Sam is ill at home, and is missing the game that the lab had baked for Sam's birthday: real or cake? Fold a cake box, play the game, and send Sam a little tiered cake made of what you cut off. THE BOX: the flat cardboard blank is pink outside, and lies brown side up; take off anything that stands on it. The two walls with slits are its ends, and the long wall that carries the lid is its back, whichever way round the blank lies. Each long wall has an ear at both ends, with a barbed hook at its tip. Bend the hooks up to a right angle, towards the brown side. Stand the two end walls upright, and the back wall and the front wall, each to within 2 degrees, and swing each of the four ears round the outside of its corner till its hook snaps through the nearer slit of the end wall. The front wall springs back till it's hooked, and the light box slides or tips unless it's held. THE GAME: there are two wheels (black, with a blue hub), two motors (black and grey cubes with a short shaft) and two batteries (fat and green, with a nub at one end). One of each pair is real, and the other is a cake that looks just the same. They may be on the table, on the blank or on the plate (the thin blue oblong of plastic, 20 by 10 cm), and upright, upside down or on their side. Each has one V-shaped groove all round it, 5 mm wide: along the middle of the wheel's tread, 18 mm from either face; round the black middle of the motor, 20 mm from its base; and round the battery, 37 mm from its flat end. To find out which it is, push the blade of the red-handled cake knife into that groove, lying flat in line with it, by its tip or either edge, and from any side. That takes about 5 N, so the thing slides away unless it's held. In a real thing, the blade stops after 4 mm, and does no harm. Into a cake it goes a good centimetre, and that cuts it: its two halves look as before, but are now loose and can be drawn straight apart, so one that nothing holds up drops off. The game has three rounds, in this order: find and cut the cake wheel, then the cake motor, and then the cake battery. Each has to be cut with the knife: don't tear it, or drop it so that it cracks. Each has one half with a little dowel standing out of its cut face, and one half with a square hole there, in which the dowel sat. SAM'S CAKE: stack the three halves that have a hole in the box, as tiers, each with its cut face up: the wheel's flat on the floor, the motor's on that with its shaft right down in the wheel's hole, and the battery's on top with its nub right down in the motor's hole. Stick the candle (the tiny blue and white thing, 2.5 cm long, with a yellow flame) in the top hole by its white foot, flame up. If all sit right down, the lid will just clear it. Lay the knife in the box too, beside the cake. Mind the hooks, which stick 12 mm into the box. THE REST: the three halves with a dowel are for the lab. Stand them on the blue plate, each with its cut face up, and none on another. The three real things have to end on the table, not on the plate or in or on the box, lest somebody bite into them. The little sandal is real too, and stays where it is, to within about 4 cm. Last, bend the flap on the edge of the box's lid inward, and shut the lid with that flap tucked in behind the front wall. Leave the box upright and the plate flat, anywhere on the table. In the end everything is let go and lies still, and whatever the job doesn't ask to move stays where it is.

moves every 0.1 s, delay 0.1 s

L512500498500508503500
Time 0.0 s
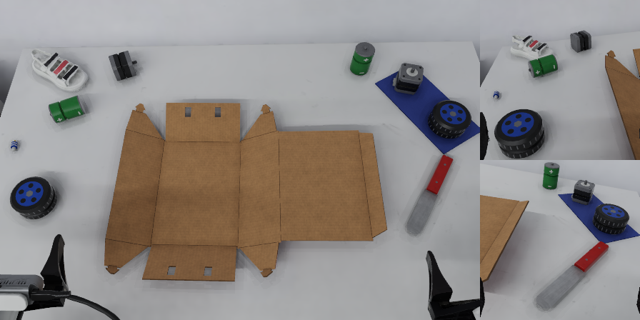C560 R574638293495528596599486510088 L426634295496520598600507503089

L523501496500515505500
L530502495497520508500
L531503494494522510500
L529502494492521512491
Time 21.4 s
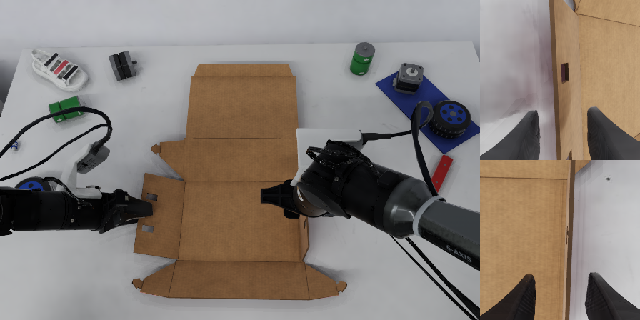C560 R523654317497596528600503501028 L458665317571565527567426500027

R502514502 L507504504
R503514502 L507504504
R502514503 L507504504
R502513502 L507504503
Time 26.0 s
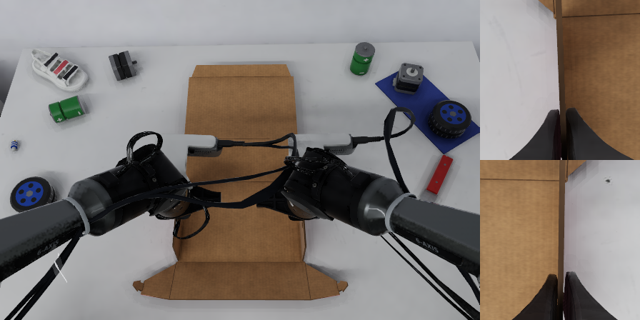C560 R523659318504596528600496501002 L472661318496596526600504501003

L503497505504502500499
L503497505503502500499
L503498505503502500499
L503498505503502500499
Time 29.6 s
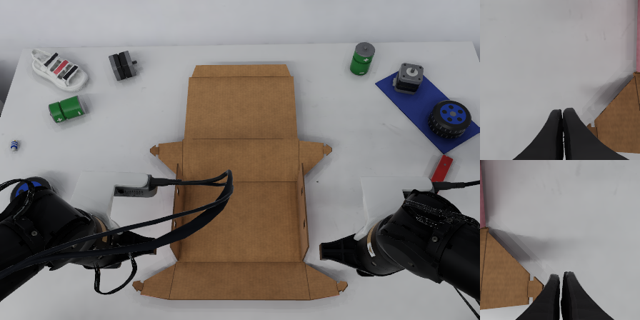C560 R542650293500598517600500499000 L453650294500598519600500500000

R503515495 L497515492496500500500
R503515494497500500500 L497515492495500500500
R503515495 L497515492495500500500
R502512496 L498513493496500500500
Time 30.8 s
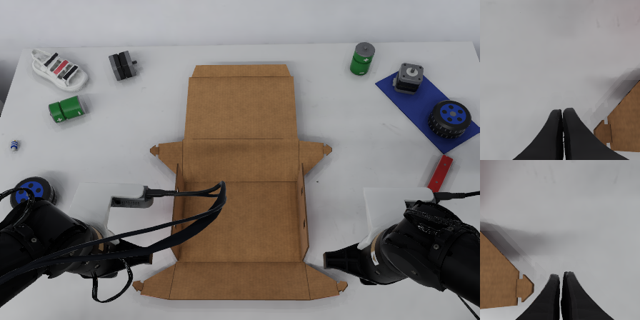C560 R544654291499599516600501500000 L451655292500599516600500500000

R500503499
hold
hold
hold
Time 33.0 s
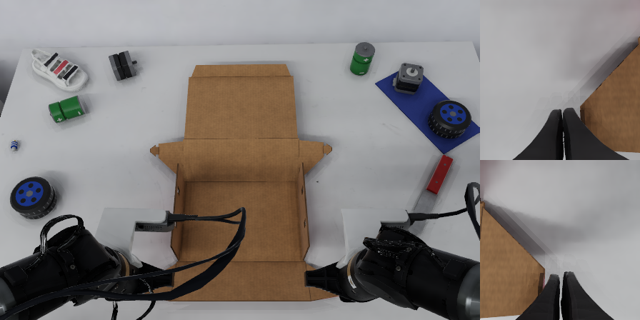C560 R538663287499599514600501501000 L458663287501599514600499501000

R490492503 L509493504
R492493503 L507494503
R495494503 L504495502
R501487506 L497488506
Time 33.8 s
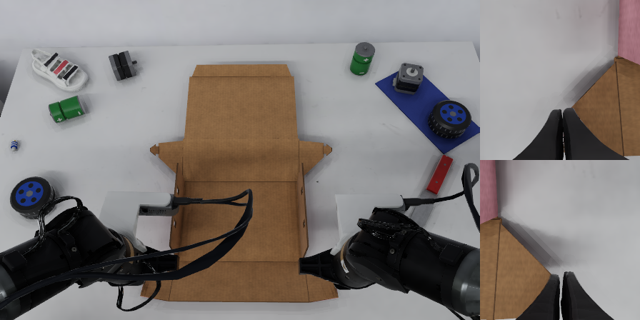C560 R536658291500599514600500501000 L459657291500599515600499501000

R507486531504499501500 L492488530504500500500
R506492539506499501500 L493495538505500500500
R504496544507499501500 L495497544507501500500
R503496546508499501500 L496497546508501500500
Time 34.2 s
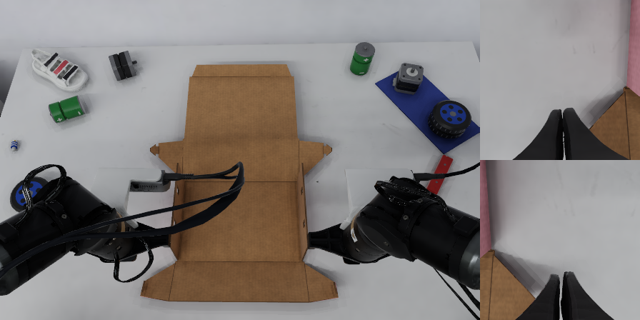C560 R539655300500599516600500500000 L456655299500599516600500502000

R504496548508499501500 L495496548509501500500
R504495549509499501500 L494495549509501500500
R504494548509498501500 L494494548509501499500
R503493549510498501500 L495493549510501499500
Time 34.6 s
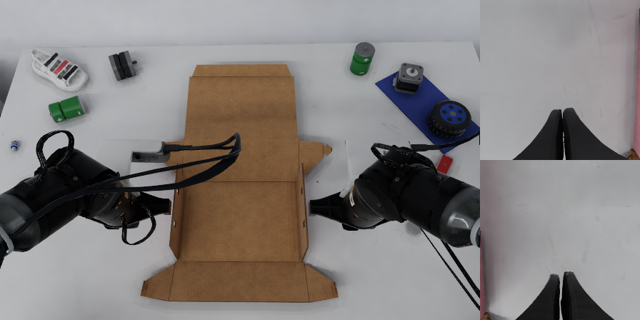C560 R541656313501598521600499499000 L455657313499598522600500503000

R503492550510498501500 L495493550510501499500
R504491549510499502500 L495492549511501499500
R503489546510499502500 L495490546511502500500
R503488541510499502500 L496488541510502500500
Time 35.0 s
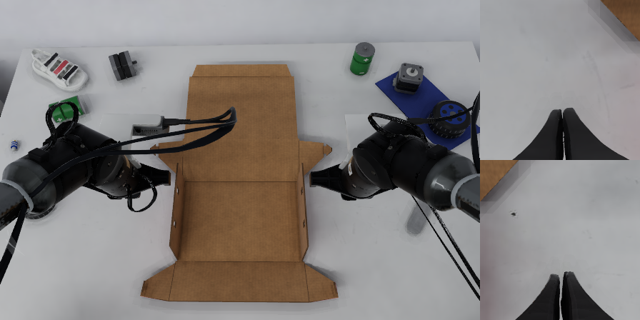C560 R542659327501596527600499500000 L453659326499596527600500503000

R502486536509498501500 L497486536509501499500
R501485531509498501500 L497485531509501499500
R500484525508499502500 L497485525509501499500
R500484522508499502500 L498484522508501499500
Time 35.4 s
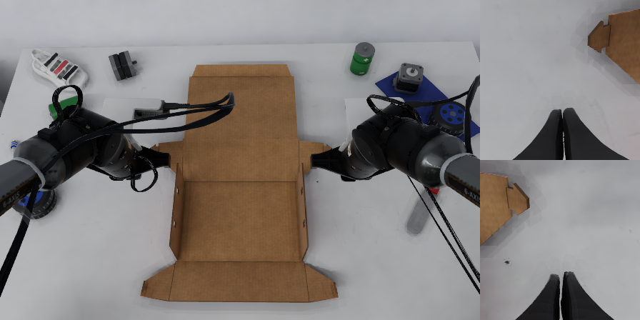C560 R543660335501595530600499500000 L452660335499595530600501502000

R500483521508499502500 L498483521508501499500
R500482520508499502500 L499482521508501499500
R500482520508499502500 L499482520508500499500
R500482520508499502500 L499482520509500499500
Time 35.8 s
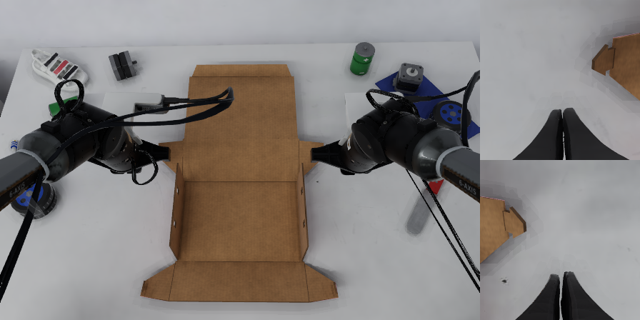C560 R544661338501595531600499500000 L452661338499595531600501502000

R500481520508499502500 L498481520509501498500
R499481518507499502500 L499481517508501498500
R499480515507499502500 L499480514508501498500
R499480512507499502500 L501480512507500498500
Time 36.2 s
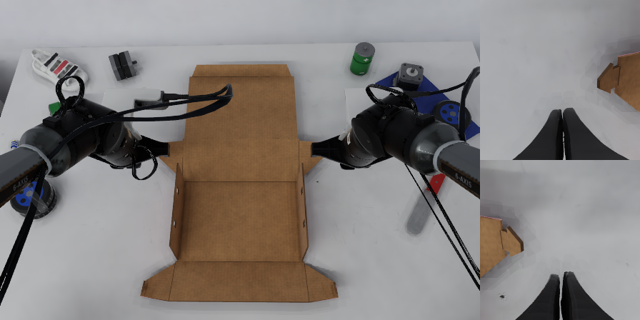C560 R544661341501595532600499500000 L451661341498595532600501501000

R499480510507499502500 L501480511507500498500
R499480510507499502500 L501480511507500498500
R499480510507499502500 L501480510507500498500
R499482509506499502500 L501482509506500498500
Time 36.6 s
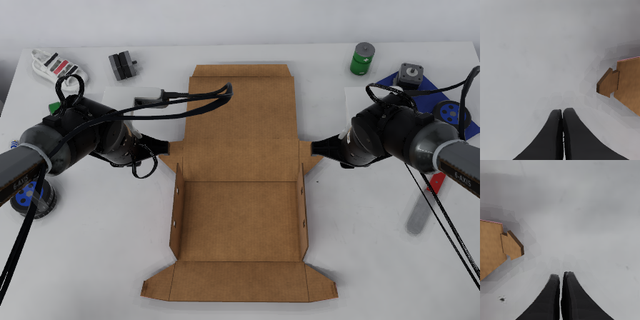C560 R544661342501594533600499500000 L451661342499594533600501501000

R499485507505499501500 L501486506505500499500
R499491504 L501492504503500499500
R499496502 L500497502
hold
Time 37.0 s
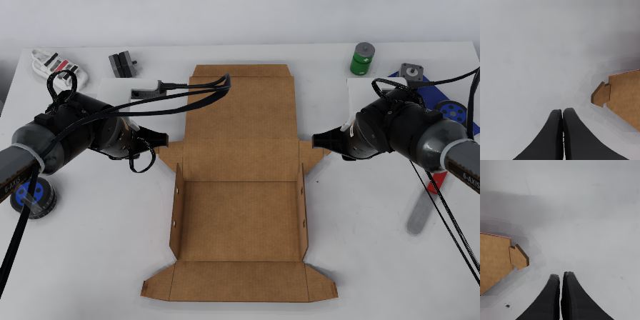C560 R544657344500593537600500501000 L451657344500593538600500501000

hold
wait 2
R499507504 L501507505
R498515509 L501515509
R497521513 L501522513
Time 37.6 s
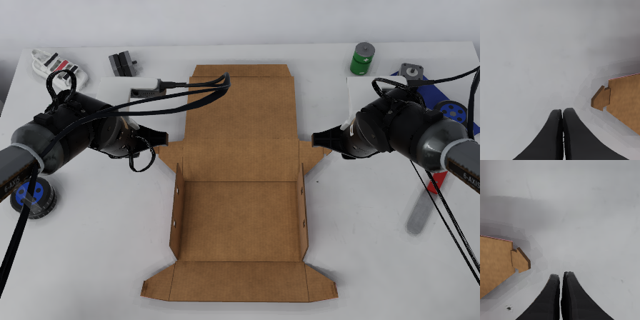C560 R544657345499592538600500501000 L451657345500592539600499501000

R498527513499501501500 L501526514
R500520508 L501519510
R501512504 L500510505
R501506501 L499504502
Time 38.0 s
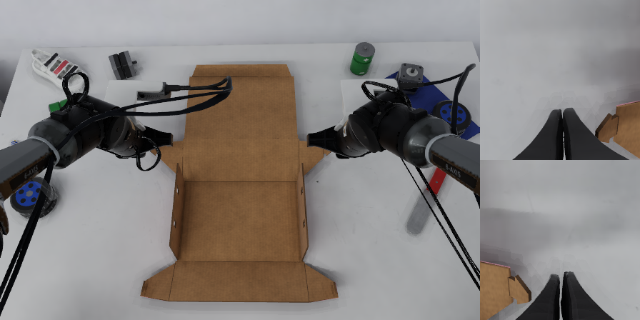C560 R543663348499592539600501502000 L452664348501592538600499501000

R501505501 L499502501
R497505500 L503502501
R494505500 L507502501
R491503499 L510502500
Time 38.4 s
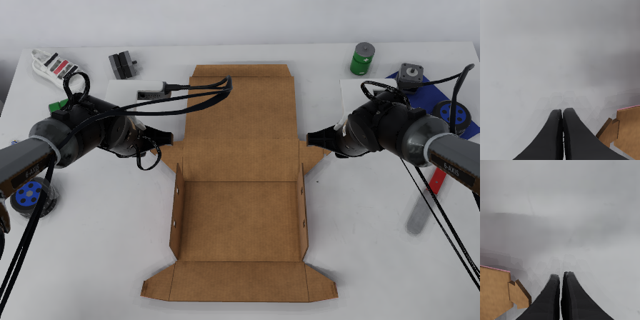C560 R542663349499592539600501501000 L452664349501592539600499501000

R488502498 L512502499
R488501496 L512500497
R489501494 L511499496
R490500493 L510498494
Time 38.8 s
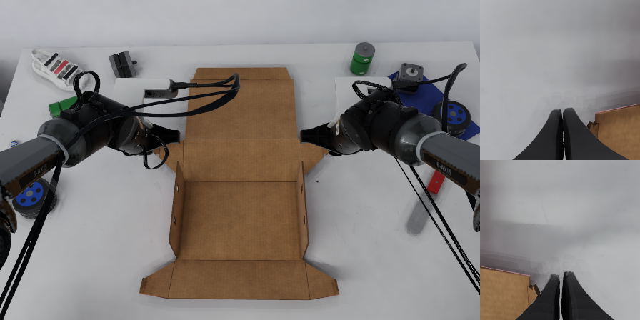C560 R539662350498592540600502500000 L455663350501592540600498501000

R490499493 L510498493
R490499493 L510497493
R490499493 L510497494
R493501494 L507498495
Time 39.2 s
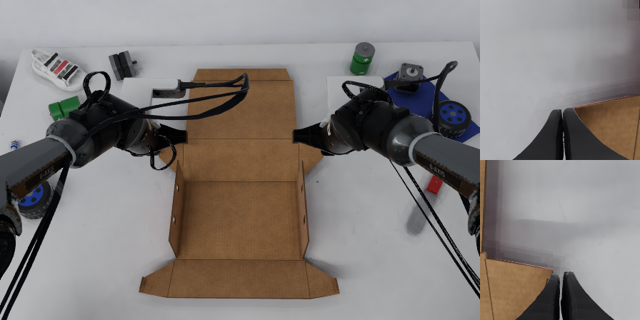C560 R536661349498592540600502500000 L459662349501592539600498501000

R496502495 L504499496
R502495491 L498491492
R507487487 L494483487
R511480483 L490477484
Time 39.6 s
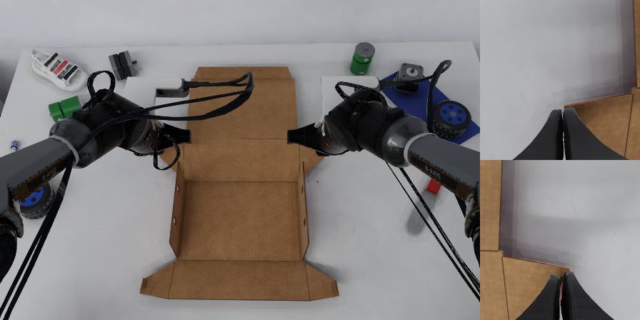C560 R534660348498592540600502501000 L460661348501592540600498501000

R513477481 L488476481
R507479491496500505500 L500481488498508503500
R501481501495499512500 L510484497499515506500
R494484511494498518514 L522487500500521507514
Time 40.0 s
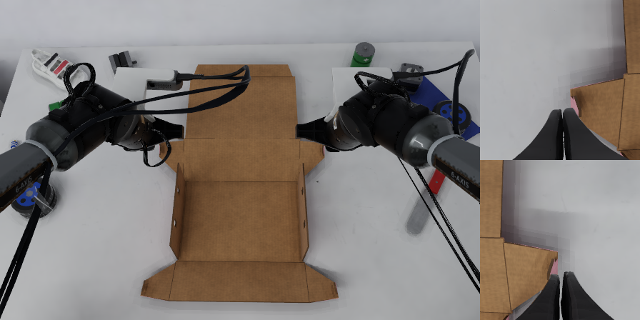C560 R537652346495592539600505501000 L459652346502591541600500497000

R489484517495497521509 L529488499501524507508
R486489520495497521511 L533493494501524507512
R484497521495497522506 L534497490500524507507
R482504521494497522512 L534500487500524507515
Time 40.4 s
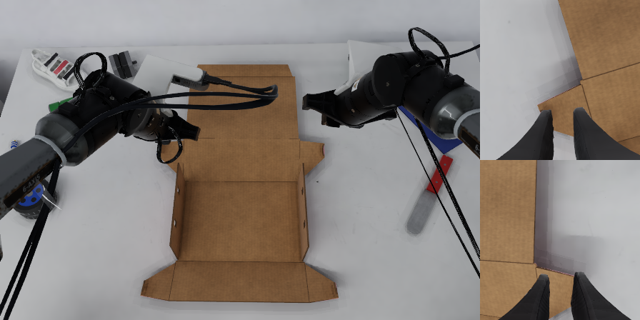C560 R534646353475590536597526502013 L467647347506590543596507472014

R481506521495497523509 L533501485501524508511
R481510520495496524512 L532502482501524507516
R481511518495496525509 L532503481501524507512
R481513516495496525509 L531505480502525507517
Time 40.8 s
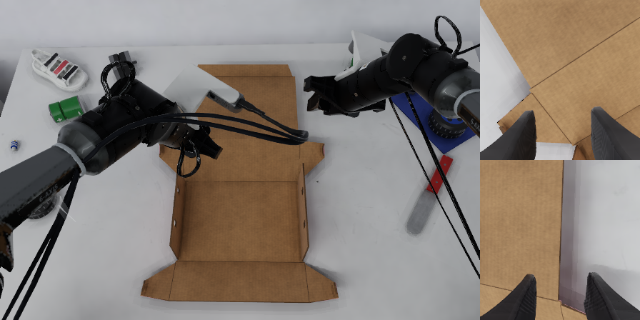C560 R531650361455583532588547503029 L478646343511590543584514447034

R481514514495497526506 L531506479502525507512
R482510509496497524500 L529508477502525506516
R483505504496497522500 L528510476502524506511
R485496499497497516500 L525512474503524506516
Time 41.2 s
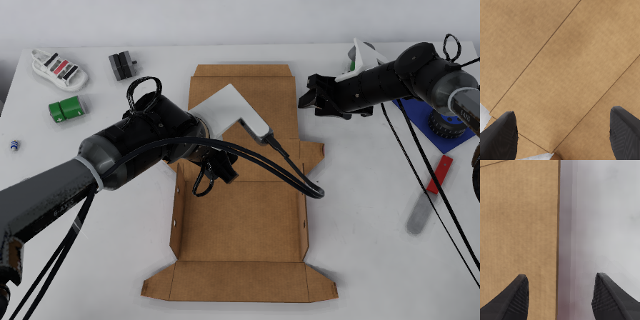C560 R529659368439574529577563501036 L487648337516590541564522427056

R486489497498497512500 L523513473503524505512
R487486495499497509500 L518517472503524505506
R487485494498497509500 L514519472503524505500
R488485493498498509500 L509518475502521504500
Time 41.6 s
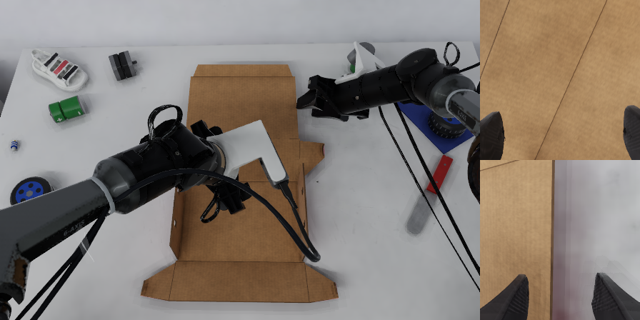C560 R528661369436571528574567502036 L494653329521590538541528413070

R488485493498498509500 L505516479502517503500
R490488494498498507500 L503518487501510502500
R493491496499499505500 L502523493500505500500
R496493497499499503500 L502525496
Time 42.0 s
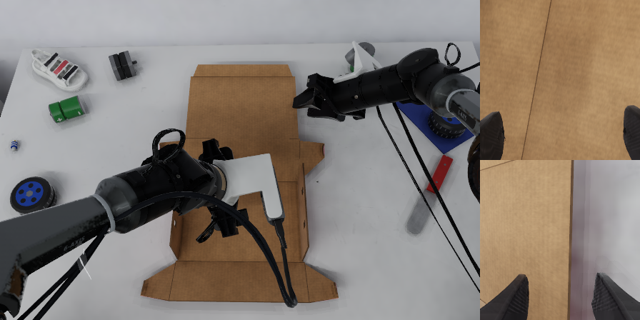C560 R526659368431568526570571501036 L495658324524590537523531408070

R498495499 L502527496
R499496499 L501524496
R500497500 L501520496
R500498501 L500517496
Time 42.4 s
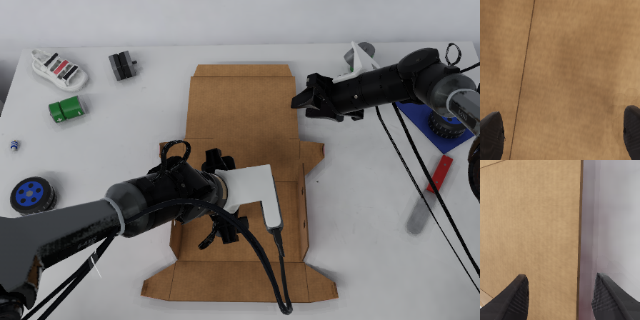C560 R525658367430567525569572501036 L495664324525590536522531408070

L500516497
L500515496
L500513496
L500513496
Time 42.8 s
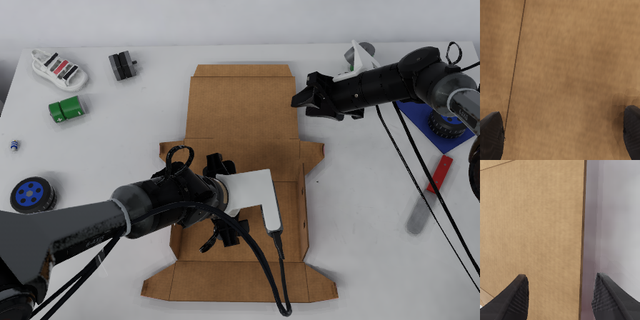C560 R525658367430567525569572502036 L495667324526590536522531408070

L500514496
L499514495
L498514494
L497514493498500502500
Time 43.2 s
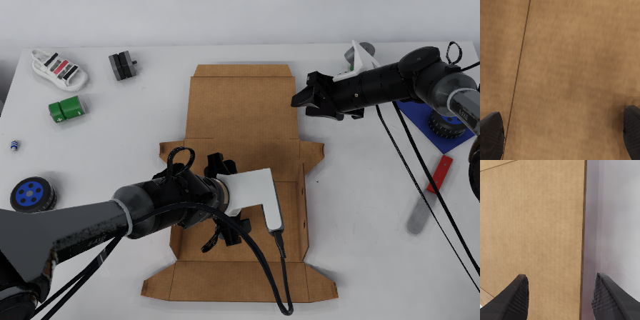C560 R525658367430566525569572501036 L496668325527589538524532408070

L497514493497500502500
L496515493497500503500
L496515493497500503500
L496515492497500503500
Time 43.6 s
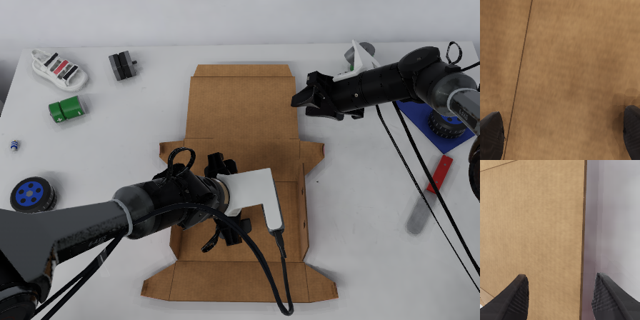C560 R525658367430566525569572501036 L496668325527588538524532408070

L496514493497500502500
L496514493497500502500
R494507502 L496514493497500503500
R488513504501501500500 L496514493497500503500
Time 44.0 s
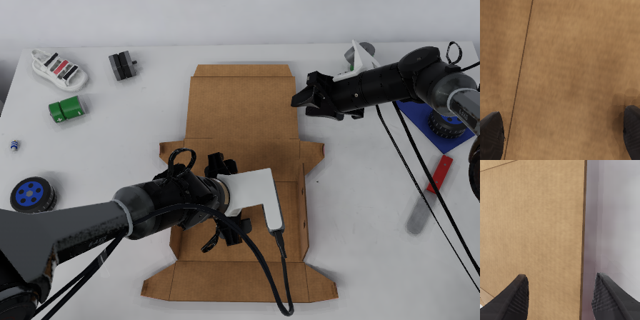C560 R525657367430566525569572501036 L496668325527588538524532408070

R483518506 L496514492497500502500
R480522507 L496514492497500503500
R478523508 L496514493497500503500
R478522509 L496514493496500503500
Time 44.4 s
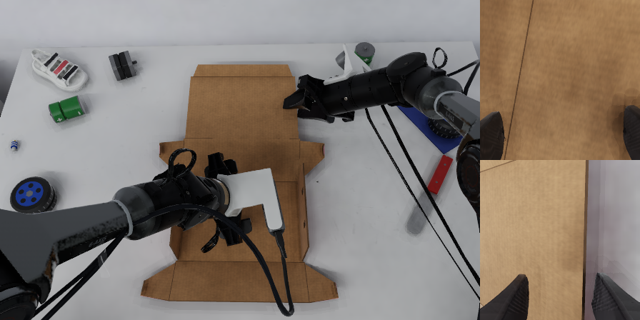C560 R521662369429566526568573500036 L497668325527588539524533409070

R485515507 L496514492496500503500
R493509504 L496514493497500503500
R495494497505497499500 L496514493497500503500
R494483491509493498500 L496514492496500503500
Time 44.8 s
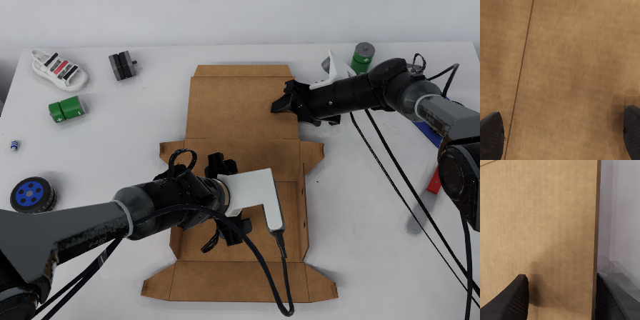C560 R516666370429566525568573501036 L497668325527588539524533409070

R494476483513489497500 L496514492496500503500
R494471478516486497500 L496514492496500503500
R494470473517484497500 L496514493497501503500
R494471470517483497500 L495514493497501503500
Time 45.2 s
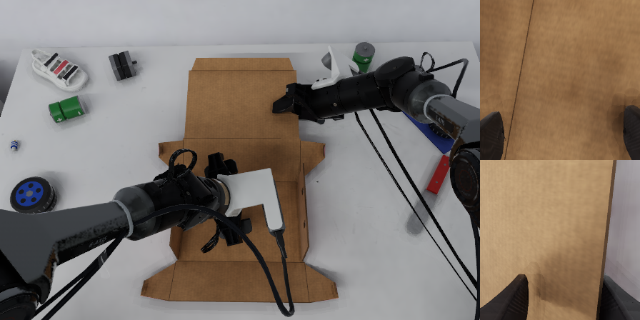C560 R517660366429565527570570517036 L497668325527588539524533409070

R493475466518482498500 L496514493497500503500
R492478463518481498500 L496514493497500503500
R492482461518481498500 L496514493496500503500
R491486459517480498500 L496514492496500503500
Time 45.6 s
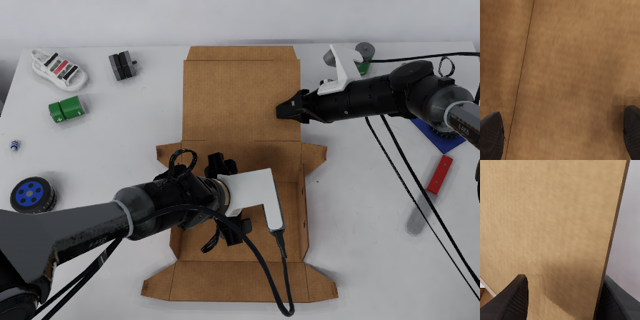C560 R518651359427562528568560542036 L497668325527588539524533409070

R490491459516480498500 L496514492496500503500
R490495461514481499500 L496514493496500503500
R489498465510484500500 L495514493497501503500
R488500468507486500500 L496514493497501503500
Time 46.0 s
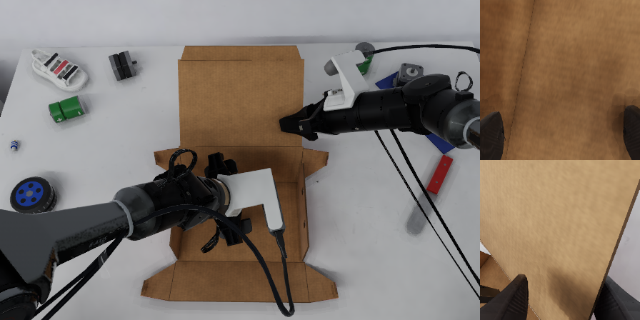C560 R518647350425560529562547563037 L497668325527588539524533409070

R488502470505487500500 L496514493496500503500
R488504471505487501500 L495514492496500503500
R487505473504487501500 L496514493497500503500
R487506474503488501500 L495514493496500503500
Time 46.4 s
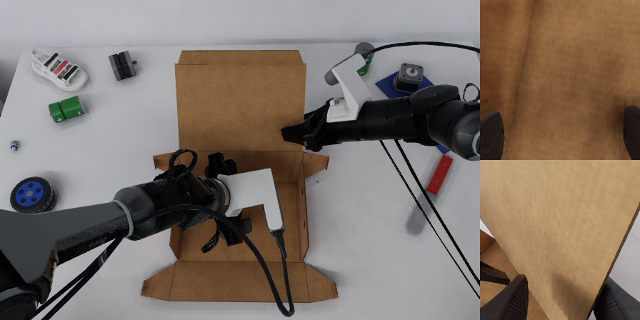C560 R519645346425559530558538572037 L497668325527588539524533409070

R487506474502489501500 L495514493496500503500
R487506473501489501500 L496514492496500503500
R487506473501489501500 L495514493496500503500
R487506476500490502500 L495514493496500503500
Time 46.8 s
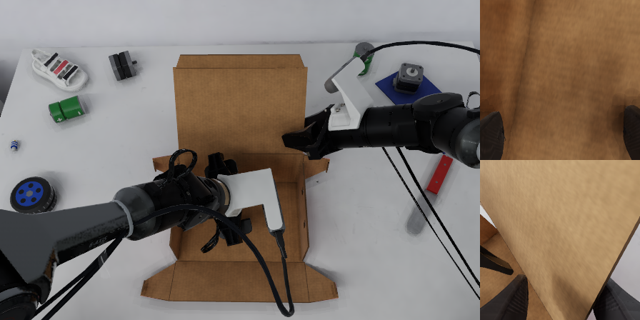C560 R519645344424558530555532577037 L497668325527588539524533409070

R487507479498491502500 L496514493496500503500
R486507481496492502500 L495514493496500503500
R486507481496492502500 L495514493496500503500
R486507481496492502500 L495514493496500503500
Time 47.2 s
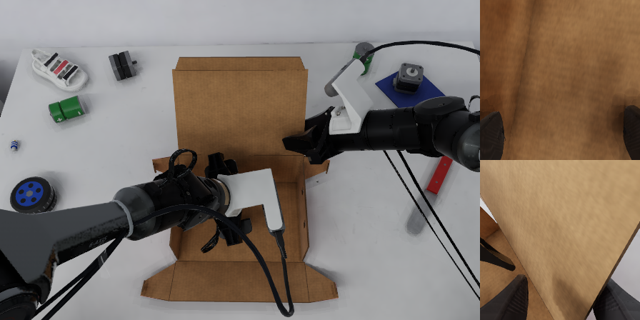C560 R519645343424558530554530579037 L497668325527588539524533409070

R486507481496492502500 L495514493496500503500
R488506483496493502500 L496514492496500503500
R491505488497495502500 L495514492496499502500
R495504493498497501500 L496514492496499502500
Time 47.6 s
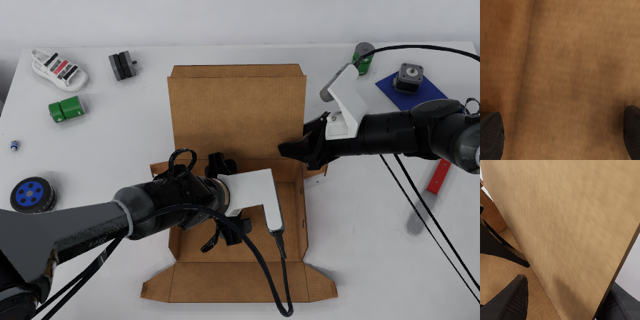C560 R516646339422557525549533581037 L497667325527588539523533408070

R498503497 L496514492496500503500
R501502500 L496514492496500503500
R502502501 L496514492496500503500
R501502501 L496514492496500503500
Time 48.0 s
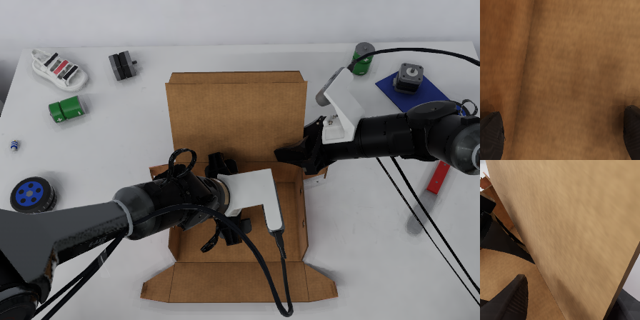C560 R515646338421556523547533582037 L497667325527588539523533408070

R501502501 L496514492496500503500
R501501501 L496514492496500503500
R501501501 L496514492496500502500
R501501501 L496514492496500503500
R501501501 L496514492496499503500
L496514492496499502500
L496514492496499502500
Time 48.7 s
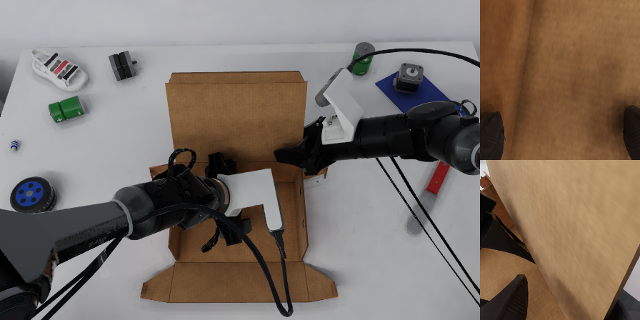C560 R515646338421556522547534582037 L497667325528588539523533408070

L496514492496500503500
L495514492496500503500
L495514492496500503500
L496514492496500503500
L496514492496500503500
R507500507 L496514492496500503500
R513500513 L496514492496500503500
R522499513 L496514492496500503500
